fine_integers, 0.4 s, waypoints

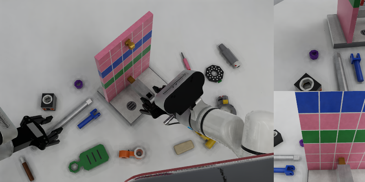R 363 -24 84, 58 41 -71, 57 -82 0, 35. L 339 231 39, 39 -59 -71, -83 -55 0, 33. Camera 100 55 831, 35 -6 -93, -16 -99 0
36266,-2407,8384,-25836,-8147,-10632,3453,33938,23078,3902,23004,-12354,9579,3291

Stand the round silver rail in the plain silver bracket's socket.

36256,-2402,8385,-25836,-8134,-10628,3546,35245,20976,1663,23000,-12362,9544,3324
